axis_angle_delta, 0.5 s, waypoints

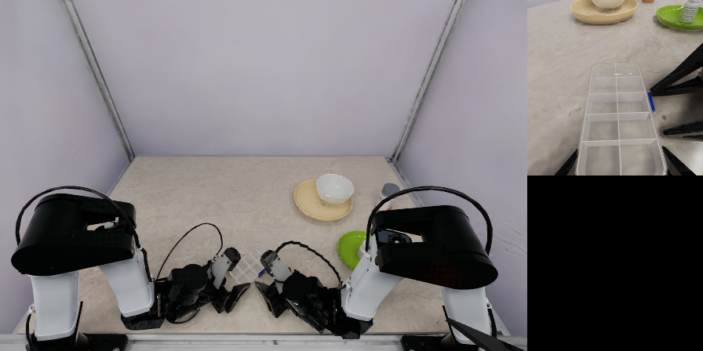R 172 -3 14, 66 62 -42, -68 73 1, 47. L 178 70 15, 60 -66 -45, -74 -67 -1, 66. Camera -175 0 653, 77 0 -63, 0 -100 0

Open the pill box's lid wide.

right position: 1.2 1.0 0.3; rotation: -0.90 0.39 0.19 1.3; gripper: 4.7
left rotation: -0.47 -0.15 0.87 0.1; gripper: 6.0
